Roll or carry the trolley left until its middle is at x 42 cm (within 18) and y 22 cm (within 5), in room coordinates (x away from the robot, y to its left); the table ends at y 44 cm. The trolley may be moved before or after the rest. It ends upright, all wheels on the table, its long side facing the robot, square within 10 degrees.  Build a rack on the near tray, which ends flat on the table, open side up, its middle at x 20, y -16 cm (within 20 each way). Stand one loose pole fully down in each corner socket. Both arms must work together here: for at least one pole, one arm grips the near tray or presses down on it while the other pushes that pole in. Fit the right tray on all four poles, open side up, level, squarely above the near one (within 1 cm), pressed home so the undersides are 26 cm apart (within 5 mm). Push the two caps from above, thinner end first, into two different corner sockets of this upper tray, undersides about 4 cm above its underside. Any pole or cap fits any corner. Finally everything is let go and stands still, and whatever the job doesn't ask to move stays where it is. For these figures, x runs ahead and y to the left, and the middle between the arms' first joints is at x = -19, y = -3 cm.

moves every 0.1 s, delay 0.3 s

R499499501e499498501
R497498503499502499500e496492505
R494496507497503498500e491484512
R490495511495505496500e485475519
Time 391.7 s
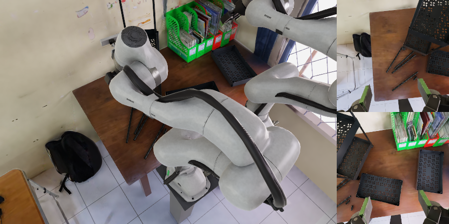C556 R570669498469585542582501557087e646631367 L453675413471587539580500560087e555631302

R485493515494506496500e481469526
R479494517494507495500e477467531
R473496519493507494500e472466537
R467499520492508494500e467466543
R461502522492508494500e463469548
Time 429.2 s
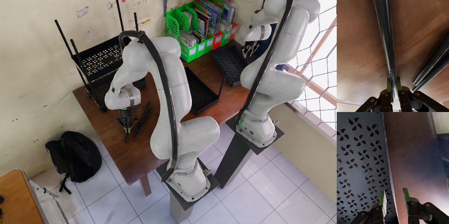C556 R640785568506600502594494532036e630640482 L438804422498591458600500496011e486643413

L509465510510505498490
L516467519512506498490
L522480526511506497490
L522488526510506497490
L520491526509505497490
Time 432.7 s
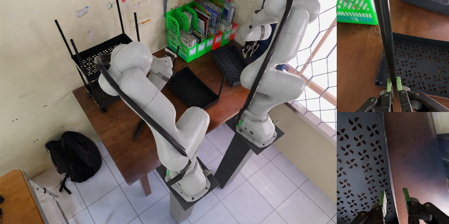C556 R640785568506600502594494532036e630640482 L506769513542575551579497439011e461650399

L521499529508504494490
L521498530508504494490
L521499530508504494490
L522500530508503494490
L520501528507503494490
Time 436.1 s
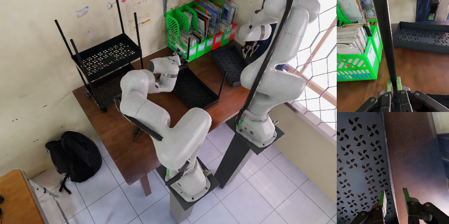C556 R640785568506600502594494532036e630640482 L532775547566543562569499427011e463699410

L500505501
L500505501
L499508500
L500506500
L500505500
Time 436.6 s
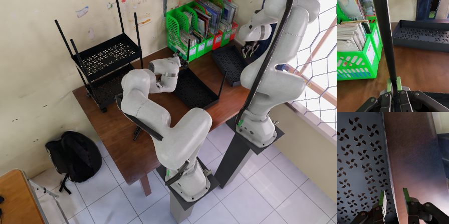C556 R640785568506600502594494532036e630640482 L533778547566543562569499427011e464699411

L500505500e504496504
L500505500e504496504
L500505501
L500505500
L499505500
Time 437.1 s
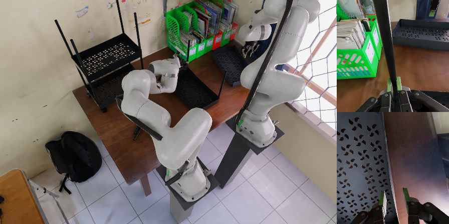C556 R640785568506600502594494532036e630640482 L532779547566542562569499427011e464700411

L499505500
L499505500
L500500500
hold
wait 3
L500500500500500500519
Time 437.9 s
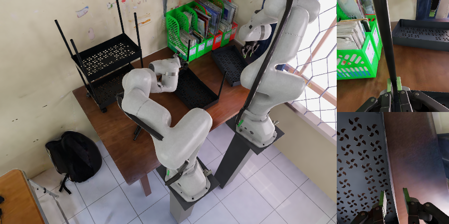C556 R640785568506600502594494532036e630640482 L533779548566542562569499427011e465698412

L500500500500500499519
L500500500500500499518
L500498500501500499510
L495496496500500501500
L489495490499500502500e492481497
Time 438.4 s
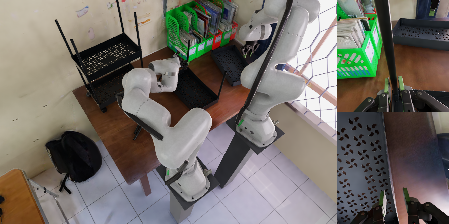C556 R640785568506600502594494532036e630640482 L533780547566543562569499427024e465698412

L481492481496500504500e486468493
L478490476495499505500
L478494472494498506491
L480500470493498507491
L481501471491497507493
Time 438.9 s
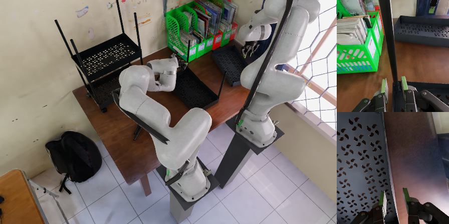C556 R640785568506600502594494532036e630640482 L527777543564547561569500428030e462690410

L481500472490497508500
L481501471491497508500
L481503471491497508500
L481503471491497508500
L481502471490497508500
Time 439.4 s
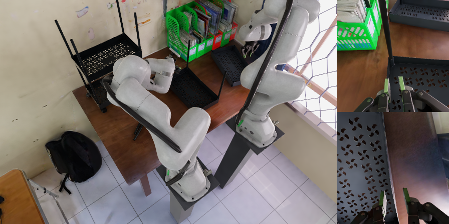C556 R640785568506600502594494532036e630640482 L516777529554563556573499431020e459671406

L481501472490497508500
L481502471490497508500
L480503471491497508500
L481503471491497508500
L481503471490497507500
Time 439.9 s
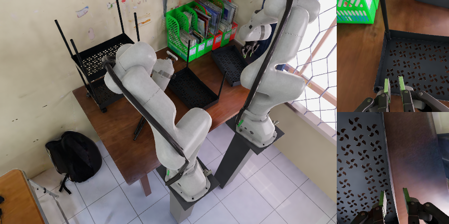C556 R640785568506600502594494532036e630640482 L505778514541578547576498436020e466652405

L481503471490497507500
L480504471490497508500
L480505471490496508500
L481505472489496507500
L481505472489496507500
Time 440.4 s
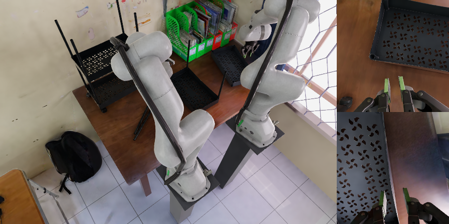C556 R640785568506600502594494532036e630640482 L495779499528590534580498440020e478637405

L479507471489496507500
L480507471489496507500
L481507472488496507500
L480507472488496507500
L481507473488496507500
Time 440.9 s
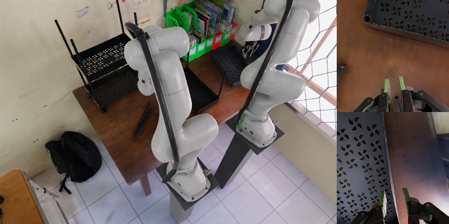C556 R640785568506600502594494532036e630640482 L484782484514597518585498447020e492630406

L480508472489496506500
L480508472489496506500
L480509472488496506500
L480509473488496507500
L481508475488495507500
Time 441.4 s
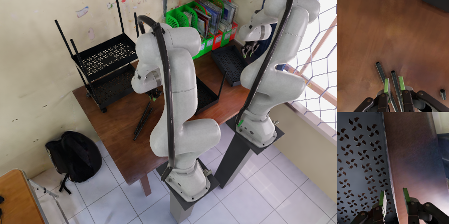C556 R640785568506600502594494532036e630640482 L474786469503600498589497454020e501629408

L480509474489495507500
L481508475489496506500
L488505485493498504500
L491503489494498503500
L491503488495498503500e499504503
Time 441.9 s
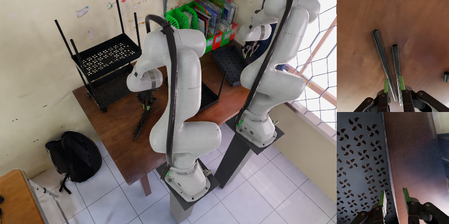C556 R640785568506600502594494532036e630640482 L464791455493597477593498462020e506633412

L489504486494498503500e498506504
L492504490496498502500
L495502493497499501500
L496502495497500502500
L496502494497499502500
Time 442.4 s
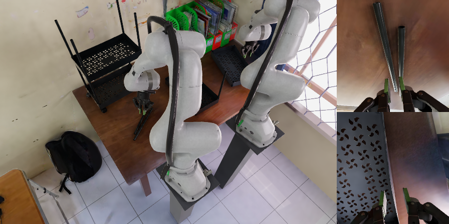C556 R640785568506600502594494532036e630640482 L459793448489594467594499466020e507636415

L496502495497499502500
L495502494497499501500
L495502494497499501500
L497502497
hold
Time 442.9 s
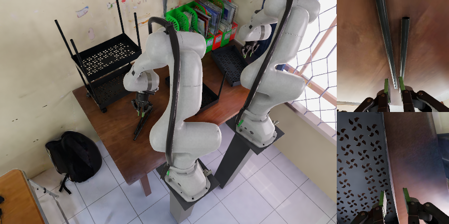C556 R640785568506600502594494532036e630640482 L457793445488592462595499467021e508637416

hold
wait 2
L500505499
L500510499
L500517499500500501500
L500521501
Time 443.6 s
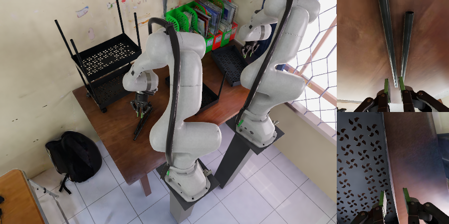C556 R640785568506600502594494532036e630640482 L456794443487591460595499468021e508639417

L500519501
L500514501
L501508501
L501507501
L501505501500500500479
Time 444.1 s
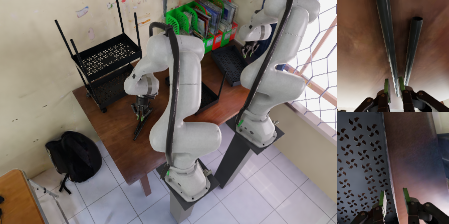C556 R640785568506600502594494532036e630640482 L456802443486590460595500468021e507645420

L501503501501500500479
L501501501501500500481
L501500500500500499488
L501500499500500499488
L501500500500500499488
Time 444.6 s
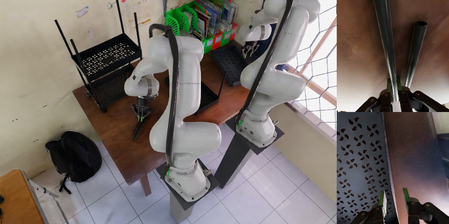C556 R640785568506600502594494532036e630640482 L456804443486590460595501468011e507646421

L501488501503502499490
L501475501506503498490
L510463499509507495490
L517461498511510492490
L527469500513511491490
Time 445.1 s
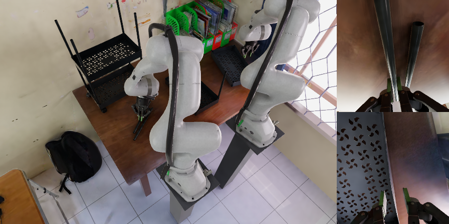C556 R640785568506600502594494532036e630640482 L456802444486592462594501466011e507644419

L529475500513511490490
L530479501512510490490
L530478502512510490490
L530476502513511490490
L531476501513511490490
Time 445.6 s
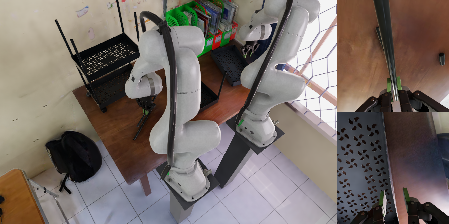C556 R640785568506600502594494532036e630640482 L467785445495599484586497449011e503624403

L530478501512510490490
L531479502512510489490
L532481503512510488490
L531482502512510489490
L533484503511510488490
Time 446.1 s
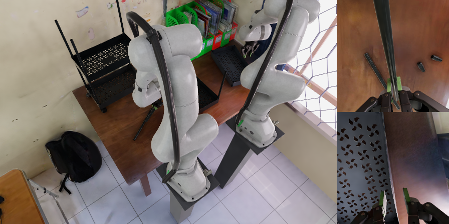C556 R640785568506600502594494532036e630640482 L483773446511599506573496432011e499614386

L533485503511509487490
L533488503510509486490
L533489504510509486490
L534492504510509486490
L533494503510508486490e484504500
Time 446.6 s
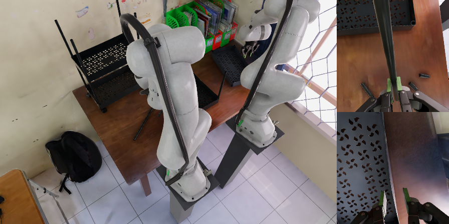C556 R640785568506600502594494532036e630640482 L500765448535591521559496419011e499610378

L534497503509508485490e474508503
L534499504508508484490
L533498505508508484490
L533498504508508485490
L533499504507508485490
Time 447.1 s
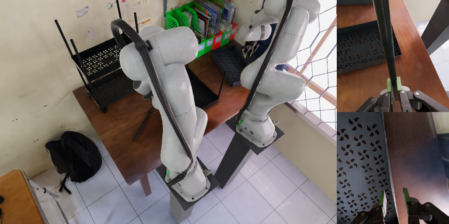C556 R640785568506600502594494532036e630640482 L518761449561575527544497410011e493611377

L530501504506507487490
L518502503504504492490
L514503503503502495490e476517504
L515503504502502496490e476519503
L516505505502502495490
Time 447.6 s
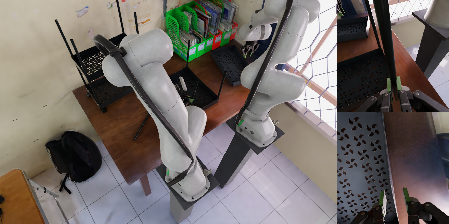C556 R640785568506600502594494532036e630640482 L534761451581553526531499405011e477621382

L511504504501502496490
L508502503
L507501502501501498490e483515498
L507502502e476520495
L505503502501500497490
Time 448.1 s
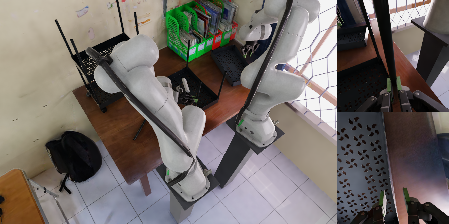C556 R640785568506600502594494532036e630640482 L541762452585546525528500404011e467629384

L505502502
L508501503500502499490
L506502503e482519496
L502502502e480519492
hold
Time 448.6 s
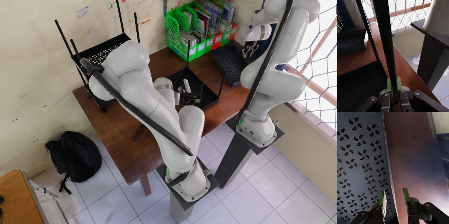C556 R640785568506600502594494532036e630640482 L545763453587543524527500404011e460636383

L499499498
L502499499
hold
hold
hold
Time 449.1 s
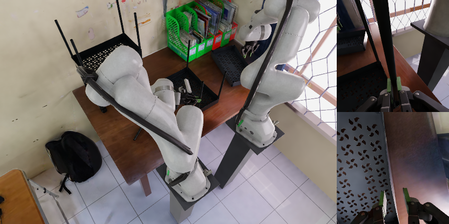C556 R640785568506600502594494532036e630640482 L546764454587543524526500404011e456640382

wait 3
L498502500
L495503499
L496502500e486513491
L497503500e482518489
L497505500
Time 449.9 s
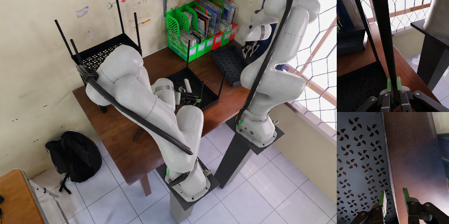C556 R640785568506600502594494532036e630640482 L545764453587543524527500404011e456640382

L498506498
L500506500e491514497
L501505501e488517494
L499505501
L498506500
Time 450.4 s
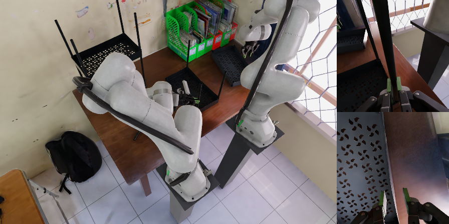C556 R640785568506600502594494532036e630640482 L544766453587542524526500404011e450646379

L499506500e494511497
L500500500500500500490
L500500500
hold
hold
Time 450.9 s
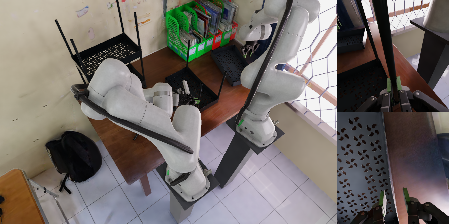C556 R640785568506600502594494532036e630640482 L544767454588541524526500403011e447651377

hold
Le508489508
Le508490507
hold
hold
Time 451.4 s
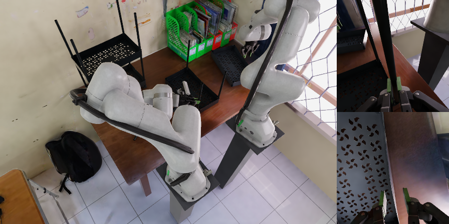C556 R640785568506600502594494532036e630640482 L544767453588541525527500404011e445654375

L498500500
L497498499
L500501499
L500505499e494510497
L500508500e491517496
